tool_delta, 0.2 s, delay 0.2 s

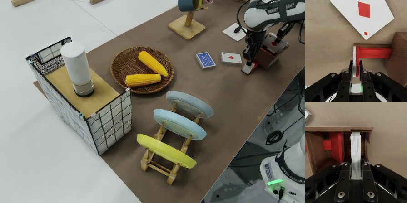R 658 624 830, -1 100 -1, 74 1 67, 18. L 501 666 708, 21 95 -22, 73 -1 68, 14. Camera 732, 6 82 57, 100 -7 0

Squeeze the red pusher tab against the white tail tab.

R506500527500500499482 L497499504500498498486
